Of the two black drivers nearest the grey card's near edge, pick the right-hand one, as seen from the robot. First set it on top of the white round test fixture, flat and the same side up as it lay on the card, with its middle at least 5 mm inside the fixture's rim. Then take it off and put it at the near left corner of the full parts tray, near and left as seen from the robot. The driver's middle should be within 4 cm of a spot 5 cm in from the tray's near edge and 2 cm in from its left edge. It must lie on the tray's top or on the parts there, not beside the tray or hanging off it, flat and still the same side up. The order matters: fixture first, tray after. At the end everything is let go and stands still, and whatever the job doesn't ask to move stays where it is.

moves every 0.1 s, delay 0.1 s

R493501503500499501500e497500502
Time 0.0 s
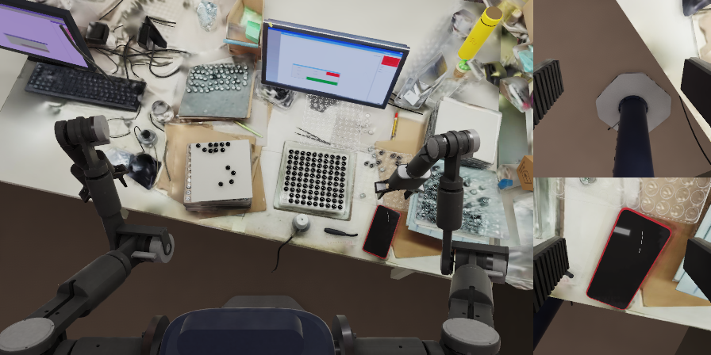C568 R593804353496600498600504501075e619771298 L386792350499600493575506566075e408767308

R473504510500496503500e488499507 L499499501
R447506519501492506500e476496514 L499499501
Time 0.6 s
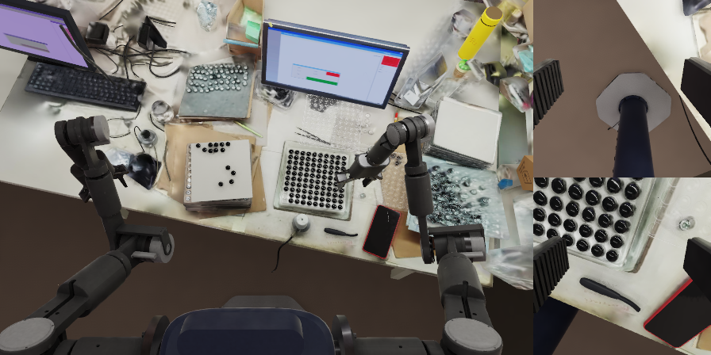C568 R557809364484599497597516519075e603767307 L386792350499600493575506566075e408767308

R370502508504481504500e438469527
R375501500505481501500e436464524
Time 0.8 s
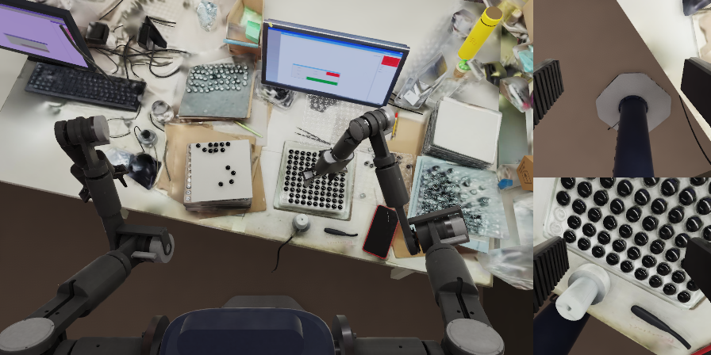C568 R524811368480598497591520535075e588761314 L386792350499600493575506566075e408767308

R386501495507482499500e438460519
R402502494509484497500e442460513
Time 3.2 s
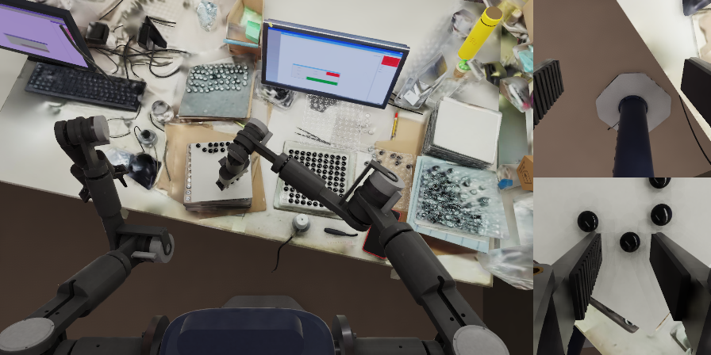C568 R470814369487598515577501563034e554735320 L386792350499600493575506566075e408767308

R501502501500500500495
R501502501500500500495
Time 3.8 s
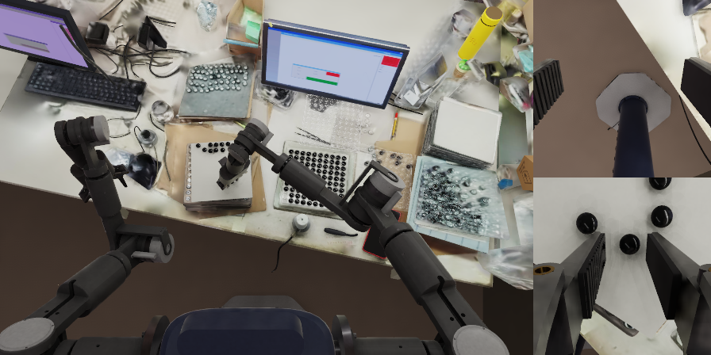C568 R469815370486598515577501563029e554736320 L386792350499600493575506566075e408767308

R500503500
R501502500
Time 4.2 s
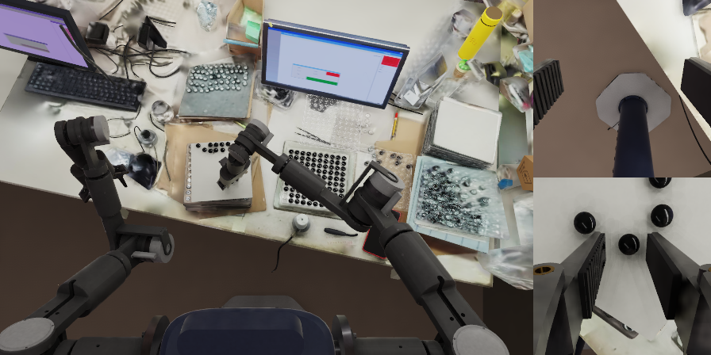C568 R469816370486598515577501563029e554736320 L386792350499600493575506566075e408767308

R500503501
R500503500
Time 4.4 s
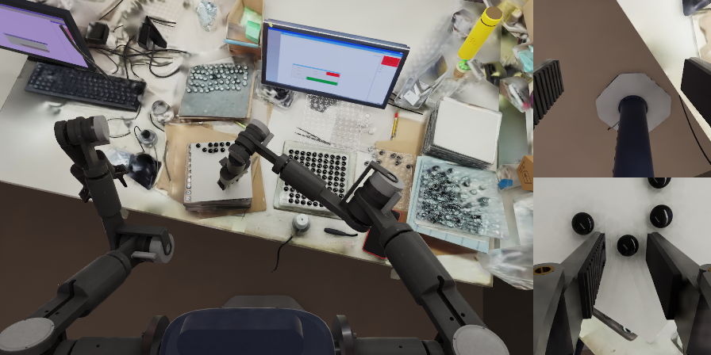C568 R470817370486598515578501563029e554736320 L386792350499600493575506566075e408767308

R501503500
R501503500
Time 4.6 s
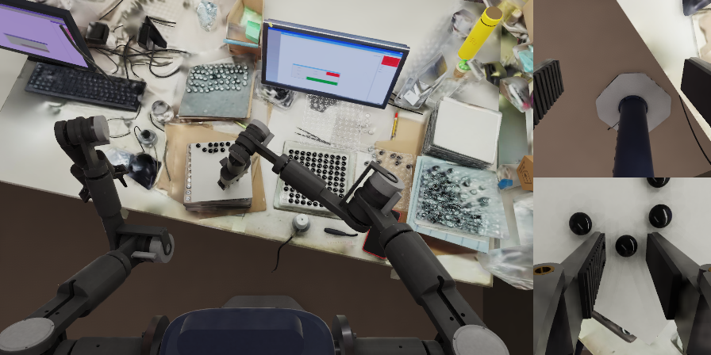C568 R470817370486598516578501563029e554737320 L386792350499600493575506566075e408767308

R500503500
R500500500
R500500500
R500500500
R501499500
R501499500
hold
R500499500
R500498500
R501499500500500500480
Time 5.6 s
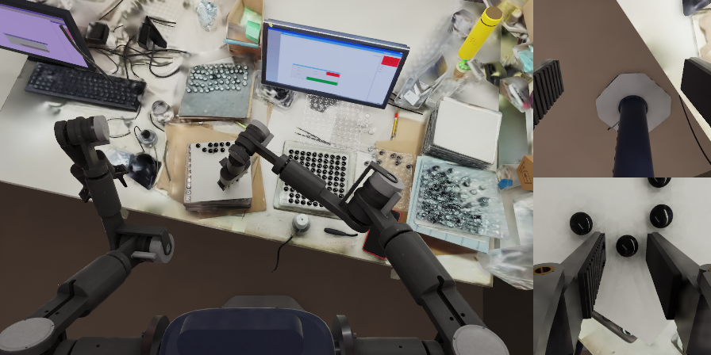C568 R470817370486598516577501563029e554737320 L386792350499600493575506566075e408767308

R501500500500500500480
R501500500500500500489
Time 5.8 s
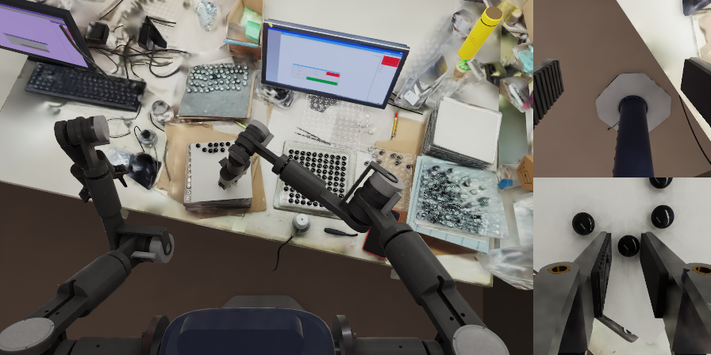C568 R469817370486598516577501564017e554737320 L386792350499600493575506566075e408767308

hold
hold
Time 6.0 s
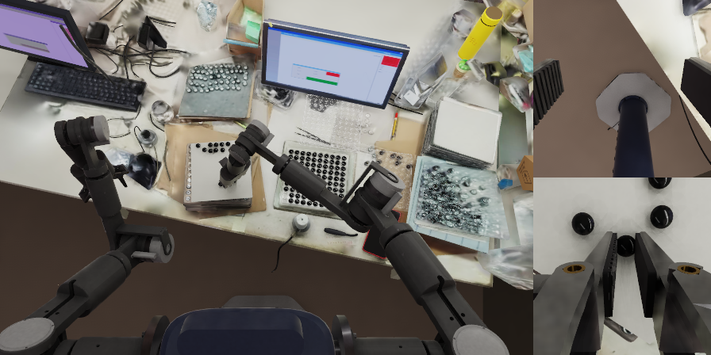C568 R469816370486598516577501564013e554737320 L386792350499600493575506566075e408767308

hold
R500495500
R500491500
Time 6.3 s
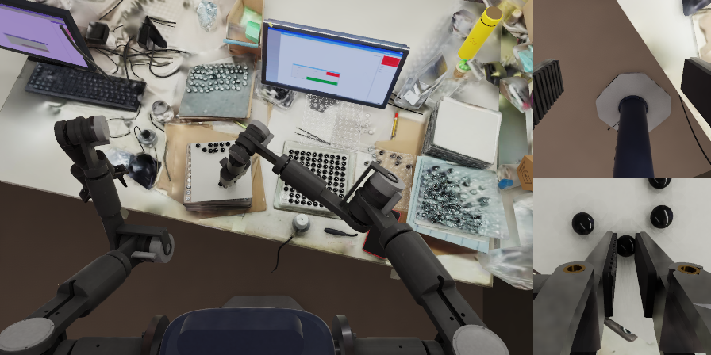C568 R470816370486598516577501564013e554737320 L386792350499600493575506566075e408767308

R499483501
R500477501
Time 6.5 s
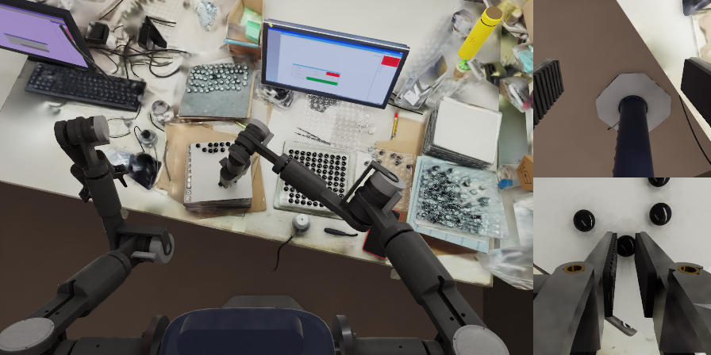C568 R470815369486598515577501564013e554736320 L386792350499600493575506566075e408767308

R500485502
R500495502
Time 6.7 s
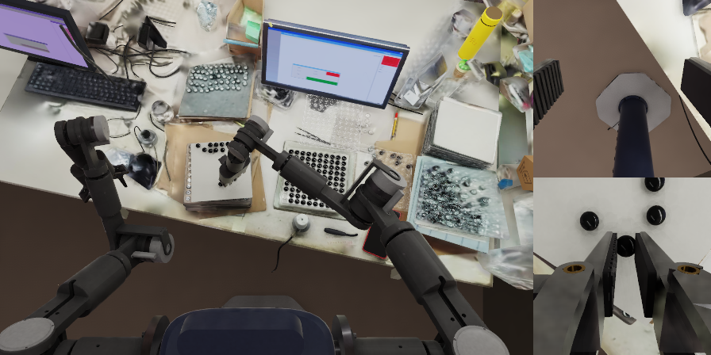C568 R470810370486598516577501564013e554734321 L386792350499600493575506566075e408767308

hold
hold
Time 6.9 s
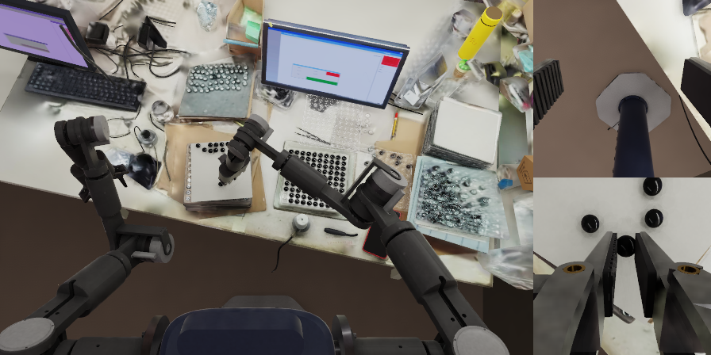C568 R470810370486598516577501564013e554734321 L386792350499600493575506566075e408767308

R501500500e502501500
R507500499e510505502
R515500498500501501500e520510504
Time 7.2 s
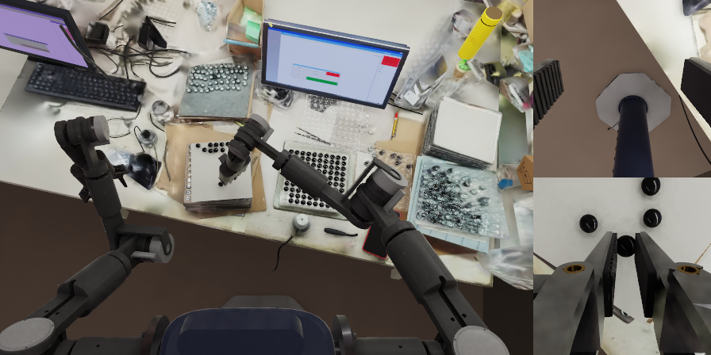C568 R471809370486598516577500564013e556734322 L386792350499600493575506566075e408767308

R524502496500502502500e531516505
R533504494e540519504
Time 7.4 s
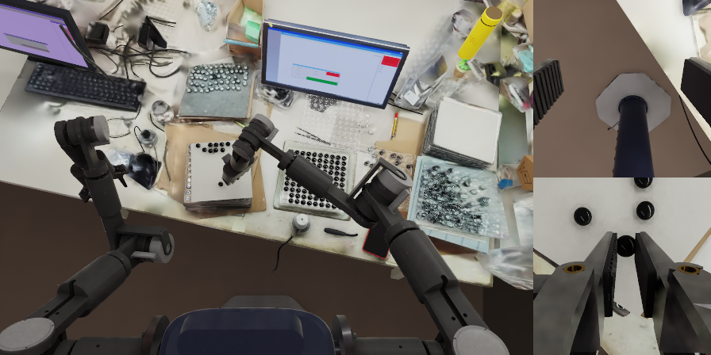C568 R473809369485598516578502563013e560736322 L386792350499600493575506566075e408767308

R540505490500501501500e546521502
R546506484e552523500
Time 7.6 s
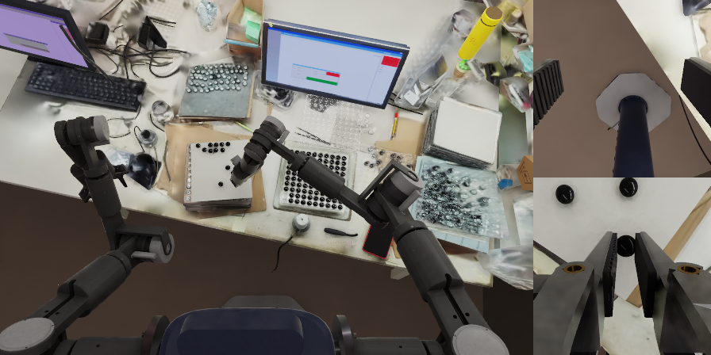C568 R482809367484597516578503562013e570741323 L386792350499600493575506566075e408767308

R551507479e556523496
R554508474e558521493
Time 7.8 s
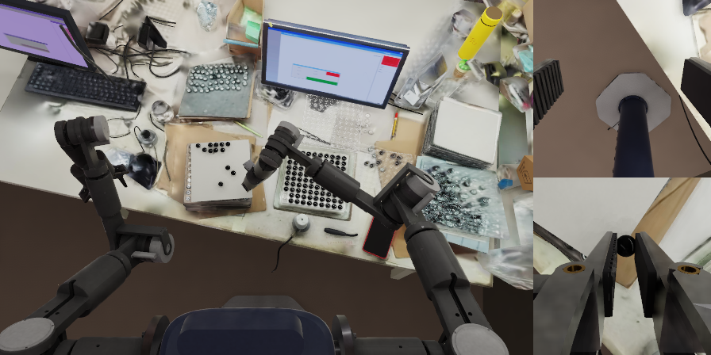C568 R492810362483597516578503562013e581745323 L386792350499600493575506566075e408767308

R556509469e558519490
R556509466500499499500e556517487
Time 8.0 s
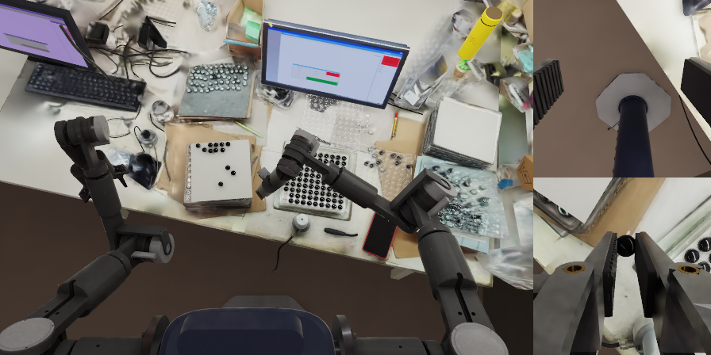C568 R500811358483597516578503562013e589748321 L386792350499600493575506566075e408767308

R553508465500499498500e550514485
R547507466500499498500e543510485
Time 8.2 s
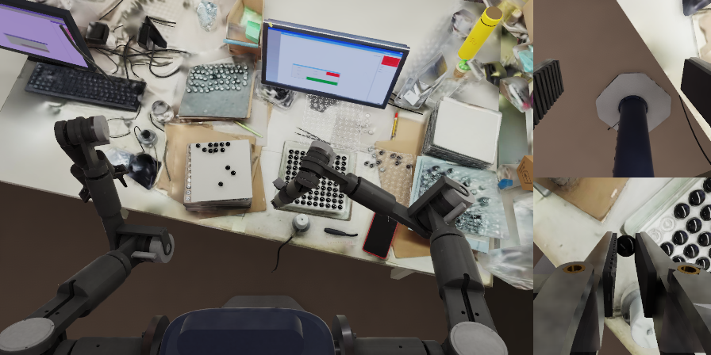C568 R511812350484597516578502563013e600751319 L386792350499600493575506566075e408767308

R540506469500499498500e536507486
R531504476e526504489
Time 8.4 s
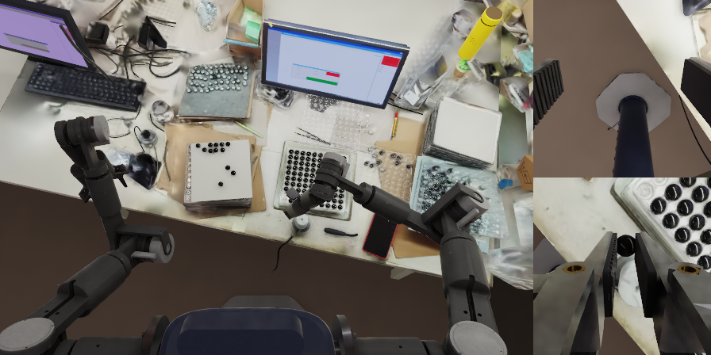C568 R519813344485597516577501563013e608753316 L386792350499600493575506566075e408767308

R519503486500500498500e515502493
R508502494e505501498
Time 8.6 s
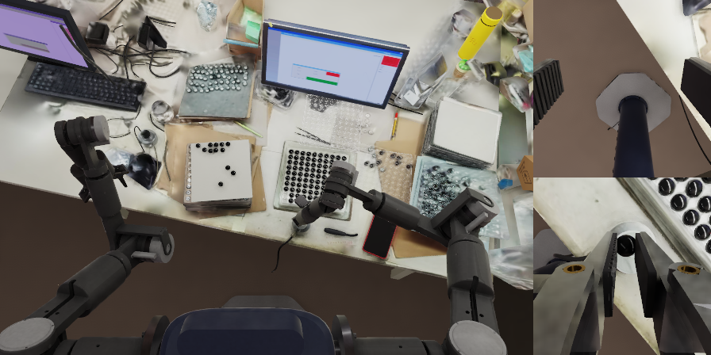C568 R526814339486598516577500564013e613754314 L386792350499600493575506566075e408767308

R501500498
hold
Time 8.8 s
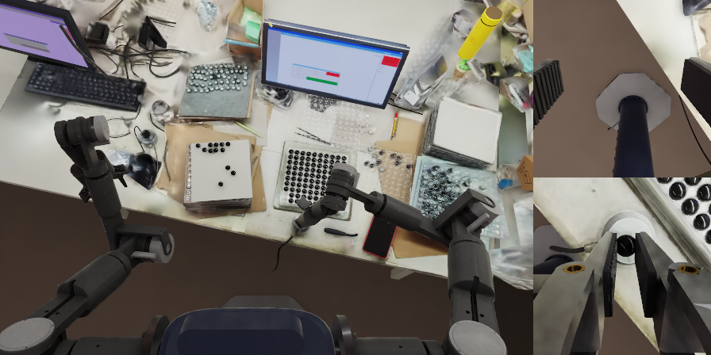C568 R526814338487598516577500563013e614754314 L386792350499600493575506566075e408767308

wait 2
R500501500
R500502501500500501505
R500502501
